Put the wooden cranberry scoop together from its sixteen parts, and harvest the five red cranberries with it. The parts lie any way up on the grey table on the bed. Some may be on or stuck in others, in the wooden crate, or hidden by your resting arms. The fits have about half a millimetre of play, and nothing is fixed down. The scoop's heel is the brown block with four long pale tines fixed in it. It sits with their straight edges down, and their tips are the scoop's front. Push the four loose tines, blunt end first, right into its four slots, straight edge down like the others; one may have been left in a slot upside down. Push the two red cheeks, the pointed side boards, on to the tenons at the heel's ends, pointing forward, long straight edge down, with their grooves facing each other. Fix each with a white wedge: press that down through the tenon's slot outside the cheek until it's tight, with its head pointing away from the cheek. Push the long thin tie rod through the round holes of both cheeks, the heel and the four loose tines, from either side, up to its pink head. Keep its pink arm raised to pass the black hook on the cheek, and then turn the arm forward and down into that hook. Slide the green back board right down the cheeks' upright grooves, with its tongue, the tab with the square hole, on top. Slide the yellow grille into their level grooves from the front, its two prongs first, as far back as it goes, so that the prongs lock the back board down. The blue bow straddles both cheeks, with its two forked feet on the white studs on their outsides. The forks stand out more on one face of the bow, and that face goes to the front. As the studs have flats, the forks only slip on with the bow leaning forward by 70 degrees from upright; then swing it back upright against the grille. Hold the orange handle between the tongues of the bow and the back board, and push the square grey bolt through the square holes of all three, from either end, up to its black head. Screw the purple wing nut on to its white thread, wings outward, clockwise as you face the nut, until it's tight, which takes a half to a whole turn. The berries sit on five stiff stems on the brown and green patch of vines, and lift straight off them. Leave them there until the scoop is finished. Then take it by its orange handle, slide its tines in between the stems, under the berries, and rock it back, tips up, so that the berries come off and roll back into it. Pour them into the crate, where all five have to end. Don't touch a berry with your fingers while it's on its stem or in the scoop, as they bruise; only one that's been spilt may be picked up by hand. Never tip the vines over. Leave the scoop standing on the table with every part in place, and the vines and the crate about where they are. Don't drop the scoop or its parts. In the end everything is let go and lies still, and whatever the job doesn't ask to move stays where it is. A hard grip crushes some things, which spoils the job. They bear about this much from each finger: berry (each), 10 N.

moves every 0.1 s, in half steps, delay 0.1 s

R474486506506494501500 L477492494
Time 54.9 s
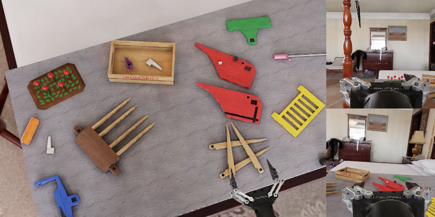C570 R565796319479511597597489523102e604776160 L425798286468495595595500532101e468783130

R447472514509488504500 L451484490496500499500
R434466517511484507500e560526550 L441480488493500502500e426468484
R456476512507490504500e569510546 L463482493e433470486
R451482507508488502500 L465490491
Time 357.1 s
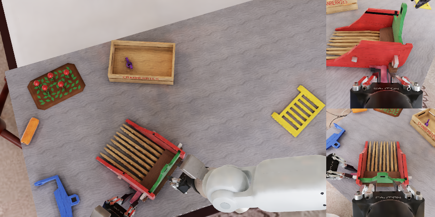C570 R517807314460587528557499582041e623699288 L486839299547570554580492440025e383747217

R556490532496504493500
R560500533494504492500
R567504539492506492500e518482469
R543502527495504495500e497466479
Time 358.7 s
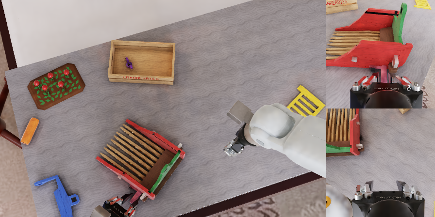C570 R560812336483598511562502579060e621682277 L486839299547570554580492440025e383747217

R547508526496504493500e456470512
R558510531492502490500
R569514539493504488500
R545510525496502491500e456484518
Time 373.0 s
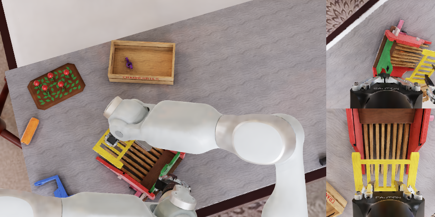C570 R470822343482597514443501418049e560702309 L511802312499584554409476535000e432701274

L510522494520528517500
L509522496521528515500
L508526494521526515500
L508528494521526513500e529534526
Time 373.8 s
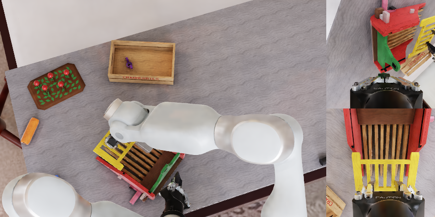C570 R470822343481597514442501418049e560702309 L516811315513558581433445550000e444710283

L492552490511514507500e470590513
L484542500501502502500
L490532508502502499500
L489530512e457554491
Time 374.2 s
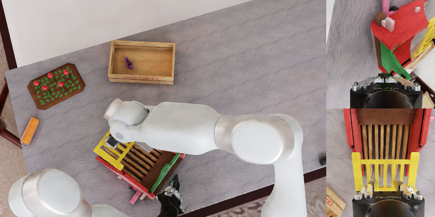C570 R470822343482597514442501418049e560702309 L515819315517553583439440551000e441723285

L491526504500502500500e446562487
L490518508
L493510511
L495506513e461534484
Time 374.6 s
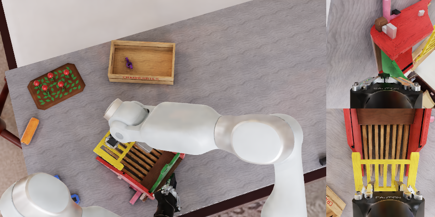C570 R470822343482597514442501418049e560702309 L513823317518553583439440551000e434730283

L495504511e451544480
L493508511
L497506512
L498504508e482518491
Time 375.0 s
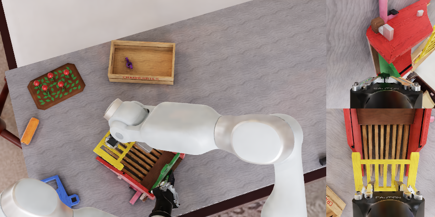C570 R470822343482597514442501418049e560702309 L512824319518553583439439551000e428735280

Le483518492
hold
hold
hold
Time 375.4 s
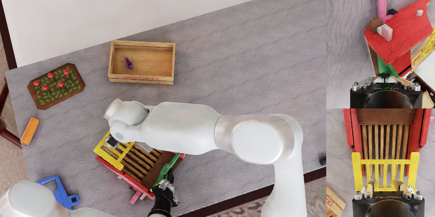C570 R470822343482597514442501418049e560702309 L512824320518553583439440551000e427736279

hold
R503500495
R509502490
R514502487
R515502489
R510500494
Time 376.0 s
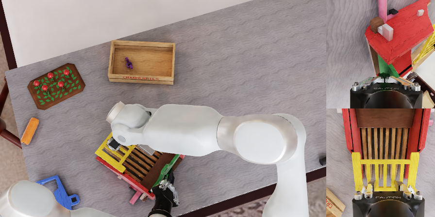C570 R472823341481597514442501418049e562701309 L512824320518553583439440551000e427736279

R510500494
R510500494
R510500494
R510500494
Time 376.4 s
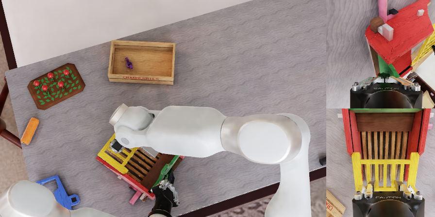C570 R473823340482597514442501418049e563701309 L512824320518553583439440551000e427736279

R512500493
R510500494
R505500497
hold
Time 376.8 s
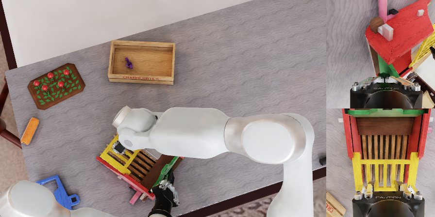C570 R475823339482597514442501418049e565700308 L512824320518553583439440551000e427736279

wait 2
R517500490
R532500477
R541500469
R541500467
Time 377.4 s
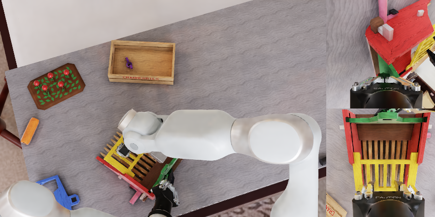C570 R480822335481597515442501418049e569698308 L512824320518553583439440551000e427736279

R541500469
R541500469
R525500481
R520500484
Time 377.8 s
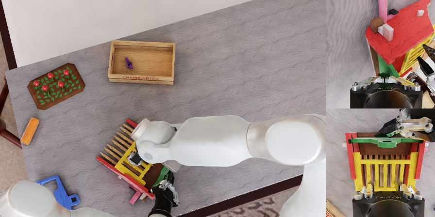C570 R487823330482597514442501418049e576696307 L512824320518553583439440551000e427736279

R520500484
R518500486
R515500489e502482492
R515500489e500480490
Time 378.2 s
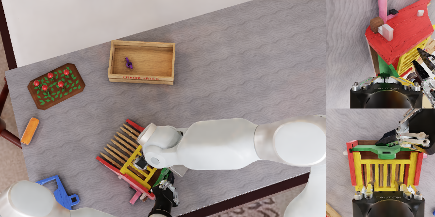C570 R491822327481597514442501419049e578695306 L512824320518553583439440551000e427736279

R515500489
R508500494
R508500494
R510500492
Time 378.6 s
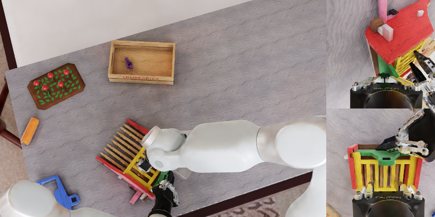C570 R493822326481597514442501418049e579693305 L512824320518553583439440551000e427736279

R513500491
R510500492
R505500495e495488495
R503502497e493490496
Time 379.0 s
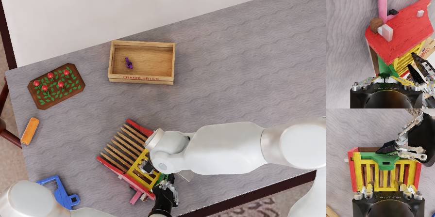C570 R494822325481597515442501419049e580692304 L512824320518553583439440552000e427736279

R503502497
hold
hold
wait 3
R502500499500500500514
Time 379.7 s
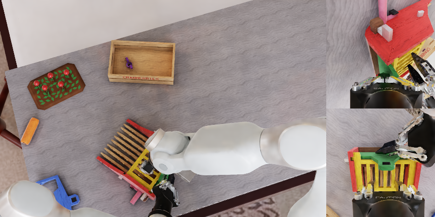C570 R494822324481597515442501418049e580691304 L512824320518553583439440552000e427736279

R502500499500500500513
R500502498500500500511
R497498505
R497498505
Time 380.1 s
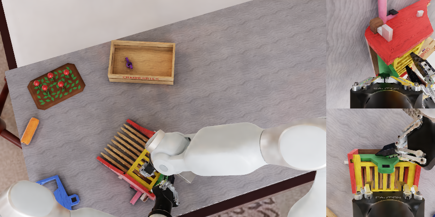C570 R495823324482597514442501418060e580691304 L512824320518553583439440551000e427736279

R497498503
hold
R503472497
R510444494
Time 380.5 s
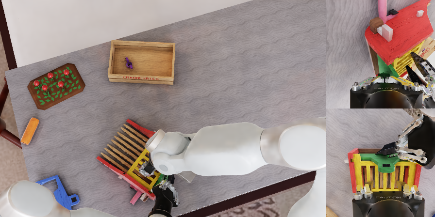C570 R495821324482597514442501419060e581689302 L512824320518553583439440551000e426737279

R502426492496506501500
R497426489491512502500 Le479528487
R493448496495510503500 Le475534484
R488466497489516502500e488472483
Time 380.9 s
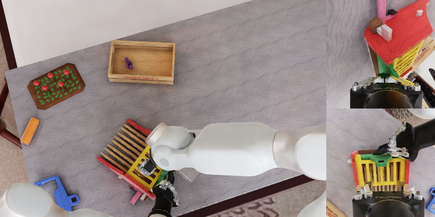C570 R495808322481598511437497422060e583683298 L512824320518553583439440552000e425739278

R484474490479524501500e477474486
R478476497481528503500
R478486497481528503500 Le481530485
R477492492479528501500 L512486476e485544486
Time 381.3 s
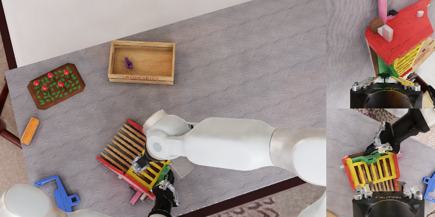C570 R491803319479598499423483438060e581680296 L512824320518553583440439552000e424741278

R477496492479528501500 L522476454
R481500495483524502500e494518515 L520454453494506501500
R484502496485520503500e503526519 L506438466489510502500e464462481
R482500491485518503500 L496426485492508500500e455444475
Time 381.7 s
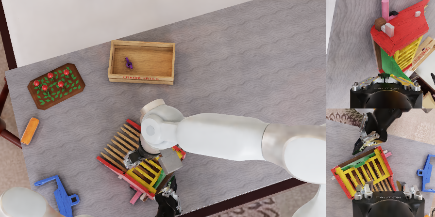C570 R487803317477597489414474456060e578681298 L513816313518556581441441555000e420739274

R481502493485520503500 L477438486485510503500
R481504493483520502500e502528519 L458444488481514503500
R487506495485518501500e509534521 L454448495485510503500
R481504495487518503500 L448458495485510504500e442398418
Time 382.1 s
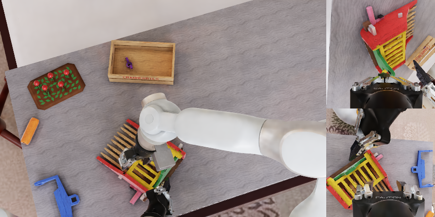C570 R483803316474595482409469472060e578685301 L507806310523567571447448567000e407722263

R481504493485518503500 L440464492480512505500e446394402
R483504494485518501500 L431462497484508506500
R483508494485518501500e510536519 L430468499486504505500
R483508492485518503500e517542523 L426476498486502505500e469448408
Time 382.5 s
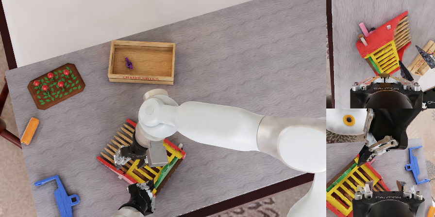C570 R480804314470592476407466488060e578690303 L495801308526577558454457578000e398706245

R482506491485520504500 L423476502488502507500e478446412
R481506493485518503489 L419478501494498509500
R482508491485518503489 L419484501496494507500
R482510491485520501493e507532514 L425490494494494507500e488478431
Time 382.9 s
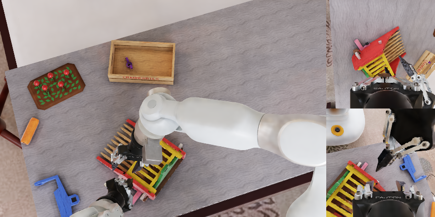C570 R476805313463588470407463506052e580696306 L481797307523582552456461581000e393699228

R482510491485518501500e507534514 L422490498499488506500e493476435
R480508491485518504500 L420490499504484507500
R481508493485518503500 L424496492502486507500
R491506496489512502500 L457500490501492504500
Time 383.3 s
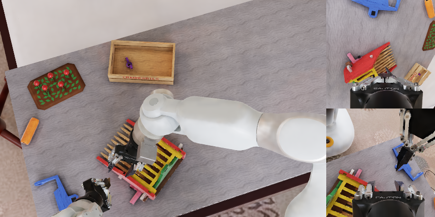C570 R472807311458584466410464523051e581701308 L465794307514582555450458576000e390697216

R489506495489512502500 L457502491505488503500e502488466
R481508493485518503500 L439502489509482504500e499492452
R481510493487518501500 L433504488509482506500
R480512491485520503500 L437508489512480503500
